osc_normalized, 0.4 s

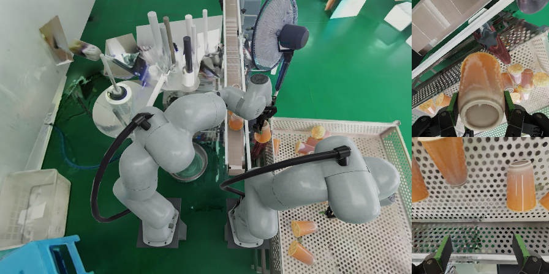R 51 -593 18, 6 33 -94, -100 8 -4, 88. L 391 -300 207, -6 -24 -97, 83 -56 9, 65. Camera -162 -27 1178, 45 1 -89, 1 -100 -1

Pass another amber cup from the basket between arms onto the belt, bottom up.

[-0.260, 0.025, -0.200, -0.110, 0.023, 0.071, -1.00, 0.102, 0.261, -0.025, 0.185, -0.068, -0.098, 0.00]
